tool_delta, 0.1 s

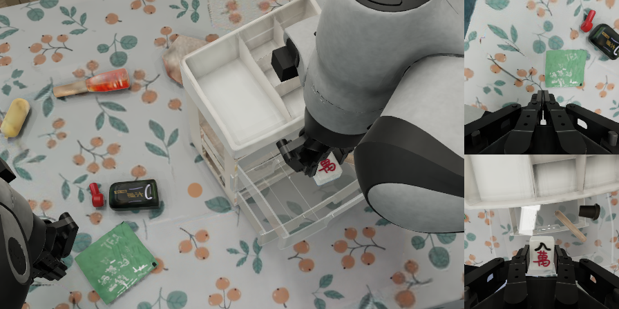R 113 652 285, 0 100 0, 92 0 40, 30. L -228 732 167, 12 99 -3, 77 -7 63, 1. Camera 876, 0 91 41, 100 0 0

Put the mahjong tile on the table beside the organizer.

R505522497500500518470 L500500500500500500499
